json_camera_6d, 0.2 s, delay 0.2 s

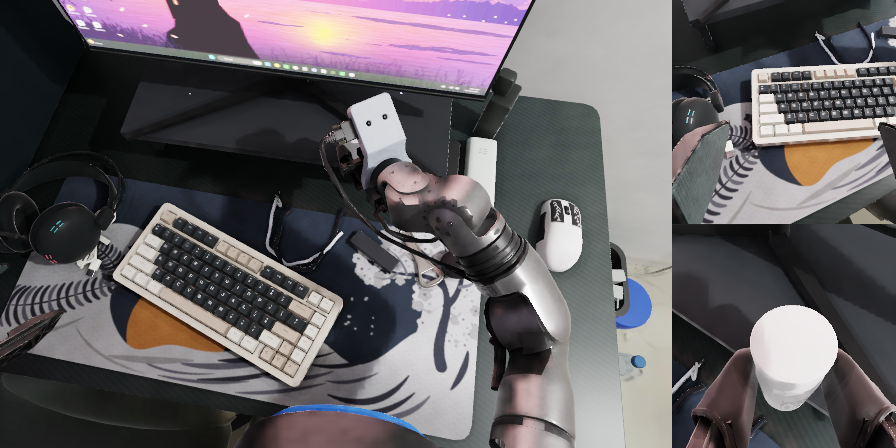R 23 -108 597, -38 -51 77, 90 -40 17, 31. L -320 71 451, 48 -41 77, 82 51 -24, 82. Camera 670, 0 -37 -93
{"right": {"position": [0.023, -0.108, 0.597], "rotation": [-0.221, -0.760, -0.612, 0.900, -0.401, 0.173], "gripper": 0.031}, "left": {"position": [-0.320, 0.071, 0.451], "rotation": [0.300, -0.752, -0.587, 0.825, 0.514, -0.236], "gripper": 0.082}}

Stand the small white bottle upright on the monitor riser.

{"right": {"position": [0.011, -0.133, 0.600], "rotation": [-0.208, -0.754, -0.624, 0.912, -0.380, 0.155], "gripper": 0.000}, "left": {"position": [-0.320, 0.071, 0.451], "rotation": [0.301, -0.752, -0.587, 0.825, 0.514, -0.236], "gripper": 0.082}}
